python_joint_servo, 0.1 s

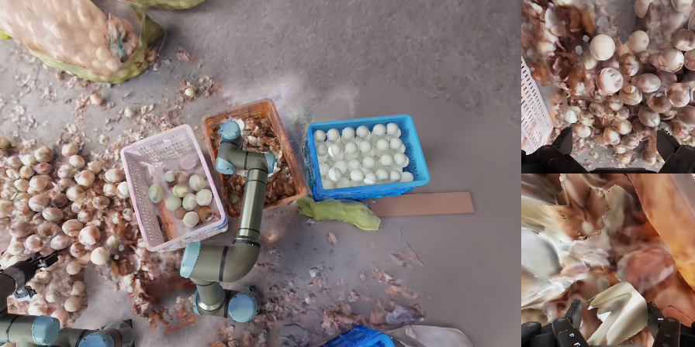R joints 68 -69 77 -98 -90 7, 644 -429 243, 0 0 -100, 48 88 0, 68. L joints 72 -126 112 -103 -83 -15, 374 360 419, 46 -1 -89, 0 100 -1, 88. Camera 110 -401 1612, 30 -9 -95, -25 -97 1
right.servo_j([1.179, -1.199, 1.339, -1.719, -1.579, 0.115])
right.gripper.move(0.068)
left.servo_j([1.259, -2.204, 1.951, -1.794, -1.444, -0.270])
left.gripper.move(0.088)

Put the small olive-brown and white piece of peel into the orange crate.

right.servo_j([1.180, -1.205, 1.300, -1.675, -1.579, 0.115])
right.gripper.move(0.069)
